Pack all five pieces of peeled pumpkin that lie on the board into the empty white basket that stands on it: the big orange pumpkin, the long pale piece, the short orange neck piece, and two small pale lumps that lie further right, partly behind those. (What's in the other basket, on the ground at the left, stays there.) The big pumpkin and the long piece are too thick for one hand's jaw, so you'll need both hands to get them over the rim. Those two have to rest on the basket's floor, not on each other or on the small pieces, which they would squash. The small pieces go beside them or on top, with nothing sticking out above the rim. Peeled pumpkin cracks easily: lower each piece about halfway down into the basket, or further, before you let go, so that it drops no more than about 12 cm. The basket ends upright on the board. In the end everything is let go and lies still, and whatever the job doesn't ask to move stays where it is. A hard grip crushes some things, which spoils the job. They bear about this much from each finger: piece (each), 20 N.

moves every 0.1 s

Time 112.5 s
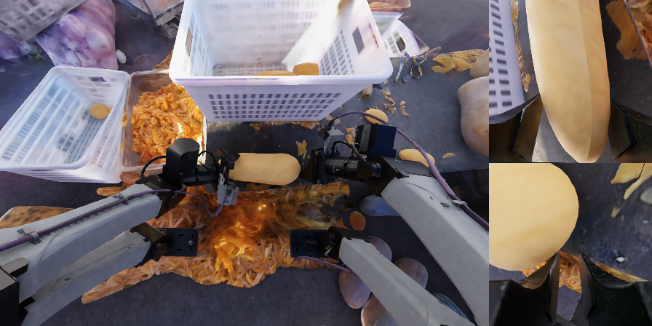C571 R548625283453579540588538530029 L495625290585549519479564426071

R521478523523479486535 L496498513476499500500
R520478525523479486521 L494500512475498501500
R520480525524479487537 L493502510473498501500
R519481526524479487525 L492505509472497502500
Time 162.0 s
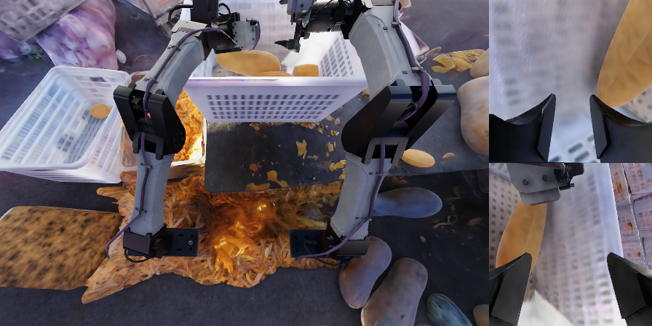C571 R526579385411526538505423564087 L484598405539549578512581443040

R504515508500503497500 L497514493494499502504
R502514506 L497510495496499501504
R501513504 L498507497497499501504
R500513503 L498505498498500501504
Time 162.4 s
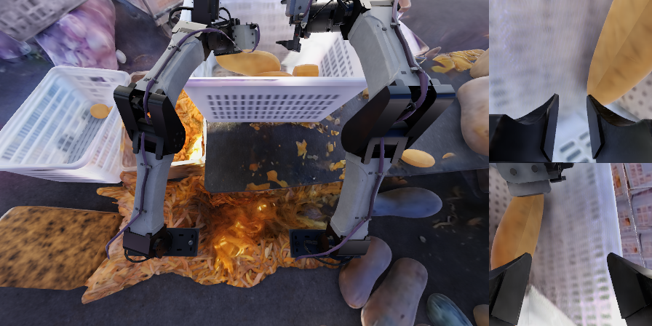C571 R527580387413527541505422562087 L484601403538553576511579439032

R499511501 L499501499499500500504
R499506500 L499499500500500500504
R499501499 L499498501501500500504
L499498501501500500504
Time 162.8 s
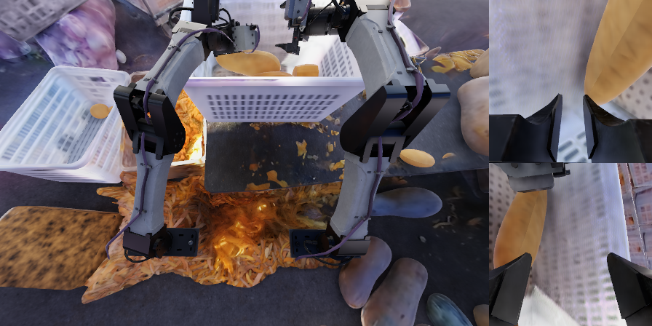C571 R527582387413528540505423563087 L484601403538554575510578439024

L500498501501500500504
L500498501501500500504
L499498501501500500504
L500498501501500500504
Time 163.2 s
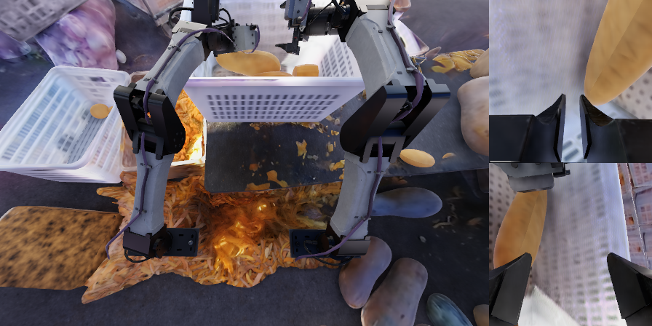C571 R527582387413528540505423563087 L484601403538554575510578438016

L500498501501500500504
L501498501501500500504
L500498501501500500504
L500498501501500500504
